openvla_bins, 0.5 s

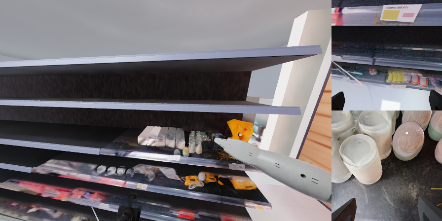R 315 286 713, 3 50 87, 100 1 -4, 65. L -228 650 621, -10 44 89, 99 16 3, 90. Base. Camera 526, 0 -97 -23

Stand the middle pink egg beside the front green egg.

205 125 147 128 156 134 199 128 128 128 128 128 128 253 128 128 128
